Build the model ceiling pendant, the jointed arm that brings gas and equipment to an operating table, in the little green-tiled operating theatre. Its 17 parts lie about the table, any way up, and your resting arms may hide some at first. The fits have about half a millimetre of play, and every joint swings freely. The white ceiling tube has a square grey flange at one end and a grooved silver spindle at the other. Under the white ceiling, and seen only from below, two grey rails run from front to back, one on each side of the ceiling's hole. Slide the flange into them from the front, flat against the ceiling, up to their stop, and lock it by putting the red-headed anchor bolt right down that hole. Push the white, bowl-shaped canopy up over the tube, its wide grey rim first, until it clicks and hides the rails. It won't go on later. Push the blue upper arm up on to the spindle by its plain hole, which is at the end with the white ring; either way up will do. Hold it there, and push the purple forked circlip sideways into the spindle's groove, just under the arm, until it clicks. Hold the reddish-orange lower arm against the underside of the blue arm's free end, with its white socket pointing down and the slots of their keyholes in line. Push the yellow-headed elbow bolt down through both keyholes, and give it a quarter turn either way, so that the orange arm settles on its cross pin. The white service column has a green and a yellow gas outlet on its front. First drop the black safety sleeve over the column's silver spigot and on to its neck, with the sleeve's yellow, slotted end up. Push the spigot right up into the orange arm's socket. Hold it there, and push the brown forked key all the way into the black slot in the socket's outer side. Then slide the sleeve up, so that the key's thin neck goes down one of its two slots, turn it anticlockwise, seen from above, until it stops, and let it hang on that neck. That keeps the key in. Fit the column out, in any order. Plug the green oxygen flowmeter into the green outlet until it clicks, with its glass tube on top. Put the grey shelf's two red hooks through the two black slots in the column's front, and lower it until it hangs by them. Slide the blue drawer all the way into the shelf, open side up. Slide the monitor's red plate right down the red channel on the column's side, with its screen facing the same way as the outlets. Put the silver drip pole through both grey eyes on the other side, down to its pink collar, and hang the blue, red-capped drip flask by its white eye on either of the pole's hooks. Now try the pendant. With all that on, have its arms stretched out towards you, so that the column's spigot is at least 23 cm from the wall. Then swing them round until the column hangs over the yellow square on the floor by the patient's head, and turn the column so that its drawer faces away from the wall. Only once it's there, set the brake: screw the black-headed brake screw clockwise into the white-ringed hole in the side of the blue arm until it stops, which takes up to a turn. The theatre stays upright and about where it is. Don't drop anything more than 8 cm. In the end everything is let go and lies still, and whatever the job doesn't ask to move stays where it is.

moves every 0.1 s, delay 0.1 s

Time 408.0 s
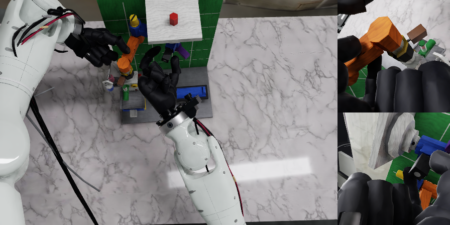C573 R499696346535499594583547470031e547722220 L475706352596497472504600503030e425656278

hold
hold
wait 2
R498500493
R496501487
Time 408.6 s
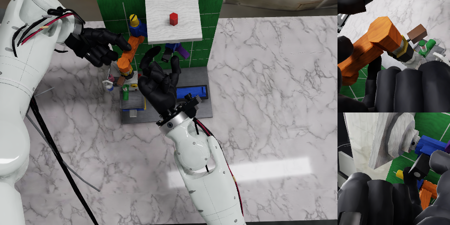C573 R498696345535498594583547470031e547723218 L475706352596497472504600503032e425656278

R495504475 L494499499
R495507467 L488499497
R497506477 L489498499
R511506482 L482497498
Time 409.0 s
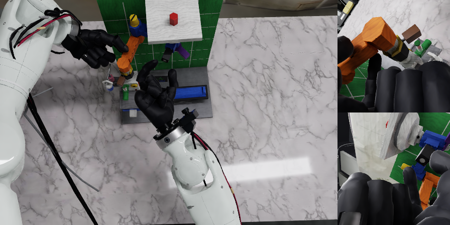C573 R497697335535499594583547470031e549723210 L472706351596497472504600502032e422655277

R525505481 L475496496
R525507482 L473496497
R525505483 L474493491
R527505483e511496475 L474491485
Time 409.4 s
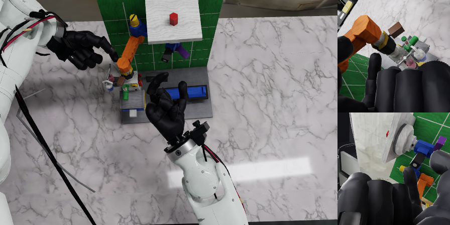C573 R505699329535498594583548470031e554723202 L463705348596497472504600502032e415653275

R527506484e508496475 L473490485
R516504491 L485493491
R513503493 L489495492
R513502492 L489495491
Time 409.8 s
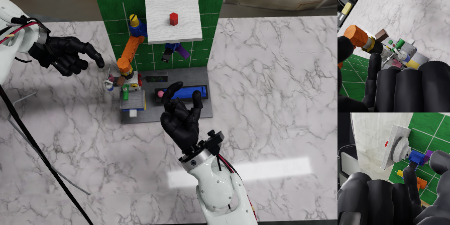C573 R513700324535498594583548470031e557721196 L456703344596497472504600502032e405650270

R514503492 L487494491
R511503493 L489494493
R509502494e496498490 L492495495
R507502495e494498491 L493496496
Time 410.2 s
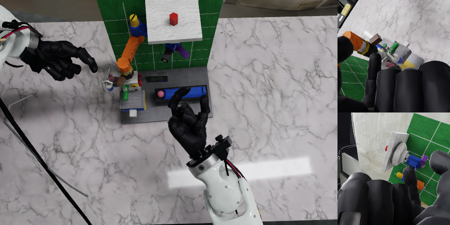C573 R517701322535498594583547470031e559720193 L452701340596497472504600502032e400648267

R508501496 L493497496
R507501496 L493497496
R507501496 L493496496
R506501497 L495497497
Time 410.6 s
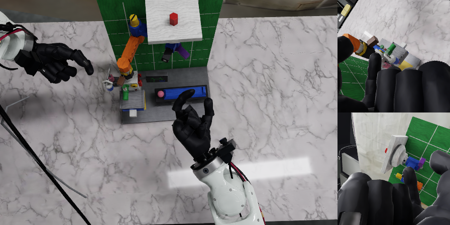C573 R519702320535499594583547470031e558720190 L449701338596497472504600502032e398648265

R503501498e495499496 L497498499
Re493500497
L499498501
L499498501
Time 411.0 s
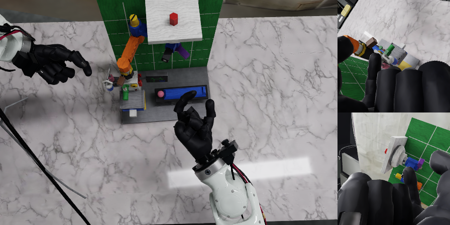C573 R520702320535499594583547470031e558720189 L449700338596497472504600503032e397647265

hold
hold
hold
hold
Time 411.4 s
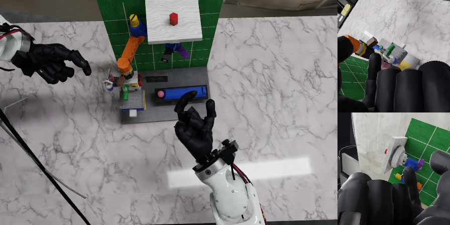C573 R520702320535499594583547470031e558720189 L449700338596497472504600503032e396647265

hold
hold
hold
hold
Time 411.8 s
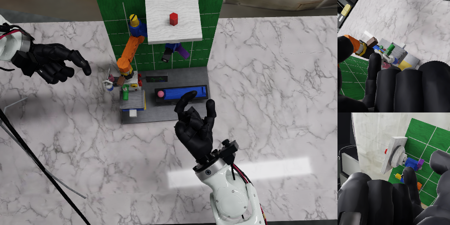C573 R520702320535499594583547470031e558720189 L449700338596497472504600503032e396647264

hold
hold
hold
hold
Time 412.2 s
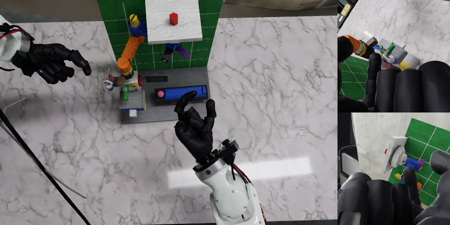C573 R520702320535499594583547470031e558720189 L449700338596497472504600503032e396647264

hold
hold
hold
hold
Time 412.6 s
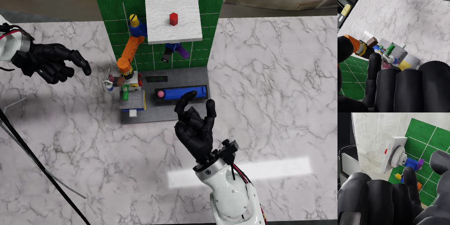C573 R520702320535499594583547470031e558720189 L449700338596497472504600503032e396647264

done
